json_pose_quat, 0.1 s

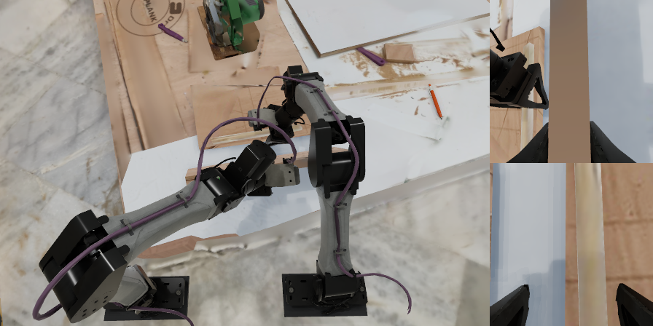R 444 -99 32, -8 49 -87, 99 14 -1, 63. L 293 -99 133, 50 -49 -72, -85 -12 -51, 22. Camera 7 -34 829, 40 0 -92, -2 -100 -1
{"right": {"position": [0.444, -0.099, 0.032], "rotation": [0.196, -0.634, -0.730, -0.164], "gripper": 0.063}, "left": {"position": [0.293, -0.099, 0.133], "rotation": [0.009, -0.647, 0.663, -0.376], "gripper": 0.022}}

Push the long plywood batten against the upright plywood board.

{"right": {"position": [0.445, -0.100, 0.033], "rotation": [0.196, -0.635, -0.729, -0.164], "gripper": 0.062}, "left": {"gripper": 0.000}}
